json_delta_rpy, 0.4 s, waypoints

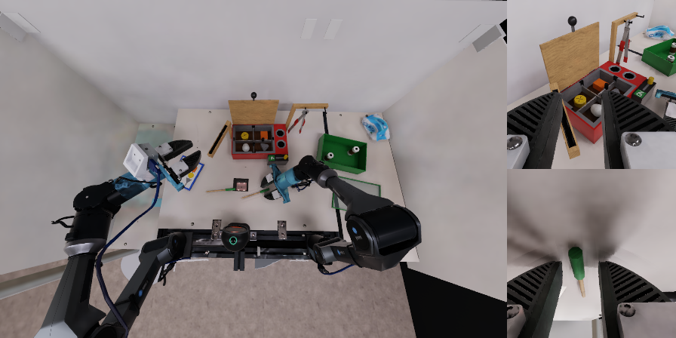R 213 -75 18, -20 55 -81, -94 -33 1, 30. L 295 164 267, 67 -69 -28, -71 -70 -1, 32. Camera 115 -16 691, 28 -1 -96, 2 -100 1

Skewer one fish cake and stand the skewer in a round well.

{"right": {"position": {"x": 1.5, "y": 0.9, "z": -2.2}, "rotation": {"roll": -0.1, "pitch": -1.1, "yaw": 0.2}, "grip": 0.00}}
